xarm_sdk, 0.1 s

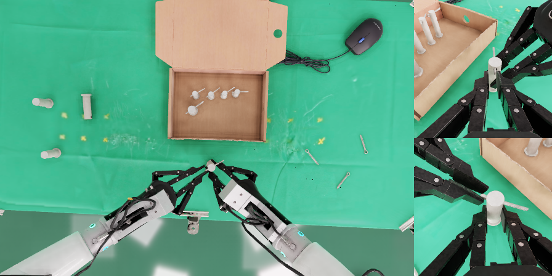R 349 -3 28, 48 60 -64, 78 -63 0, 19. L 341 23 59, 46 -77 -45, -86 -51 0, 11. Camera 455 -1 871, -4 1 -100, 1 -100 -1
right.set_servo_cartesian([348.7, -3.4, 28.0, -179.8, -50.1, 50.8])
right.set_gripper_position(147)
left.set_servo_cartesian([341.2, 22.7, 59.2, -180.0, -63.4, -59.3])
left.set_gripper_position(88)

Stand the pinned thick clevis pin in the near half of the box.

right.set_servo_cartesian([353.4, -4.4, 55.7, -176.4, -51.9, 50.7])
right.set_gripper_position(0)
left.set_servo_cartesian([334.6, 34.2, 62.3, -180.3, -63.4, -59.0])
